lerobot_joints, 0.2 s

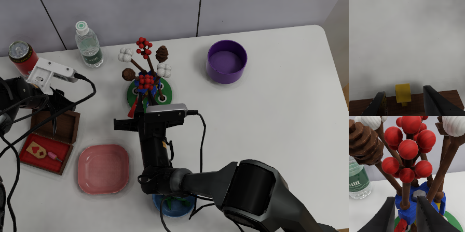R joints 61 126 -68 68 -63 -25, 399 26 150, 98 6 -20, 3 -98 -17, 19. L joints -3 111 -76 -10 39 28, 443 257 104, 33 -14 -93, -40 -91 -1, 34. Camera 17 -1 1018, 35 -4 -94, -12 -99 0
{"right_j1.pos": 60.6, "right_j2.pos": 125.9, "right_j3.pos": -67.9, "right_j4.pos": 68.0, "right_j5.pos": -63.2, "right_j6.pos": -24.5, "right_grip.pos": 18, "left_j1.pos": -2.6, "left_j2.pos": 110.6, "left_j3.pos": -76.0, "left_j4.pos": -9.7, "left_j5.pos": 39.5, "left_j6.pos": 27.9, "left_grip.pos": 32}

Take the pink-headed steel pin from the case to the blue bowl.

{"right_j1.pos": 60.6, "right_j2.pos": 125.9, "right_j3.pos": -67.9, "right_j4.pos": 68.0, "right_j5.pos": -63.2, "right_j6.pos": -24.5, "right_grip.pos": 18, "left_j1.pos": -2.0, "left_j2.pos": 107.6, "left_j3.pos": -75.9, "left_j4.pos": -9.1, "left_j5.pos": 43.4, "left_j6.pos": 27.8, "left_grip.pos": 32}
